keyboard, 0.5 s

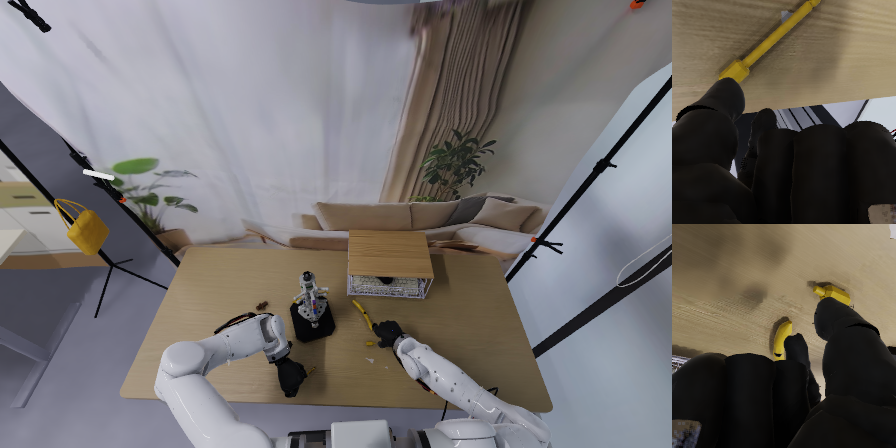R 190 1214 482, -49 87 -3, 5 0 -100, 22, tips 2 -129 206, 11 -154 197, -20 -127 106, -7 -125 94, 13 -116 90. L -137 1208 315, -9 99 5, 66 10 -74, 22, tips -14 138 205, 3 163 199, -19 130 105, -5 128 94, 12 123 87. Camera 1270, 1 74 67, 100 -1 0

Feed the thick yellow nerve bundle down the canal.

R> a28 r50 w6 k1 q1 j3 z3 L> d40 r26 w16 i2 q10 l1 z11 thumb -4 -4 2 index -3 6 3
